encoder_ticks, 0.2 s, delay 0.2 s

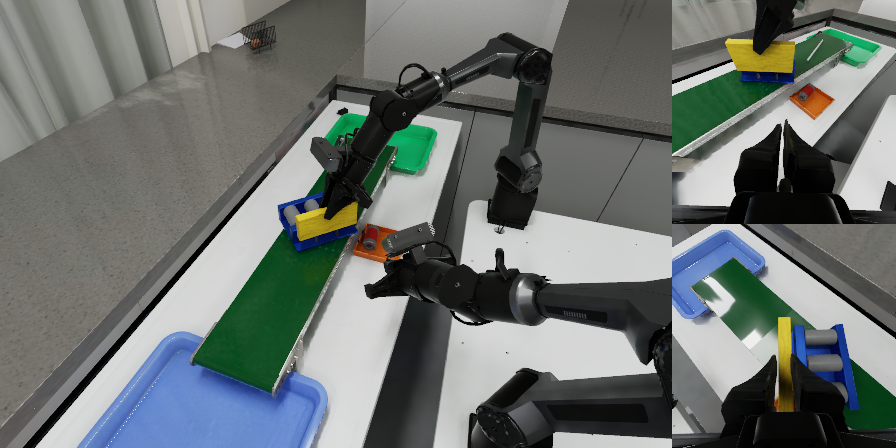R joints 38 101 -78 5 35 -8, 360 9 165, 42 40 -82, 69 -73 0, 17. L joints -36 62 -17 49 -13 -43, 212 96 138, 57 -60 -56, -73 -69 -1, 0. Camera 152 588 683, 23 -70 -67, -95 -31 0
2479,3201,1165,2106,2447,1956,17,1635,2757,1853,2608,1898,1561,0

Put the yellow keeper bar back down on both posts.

2450,3207,1178,2163,2435,1886,0,1635,2757,1853,2608,1898,1561,0
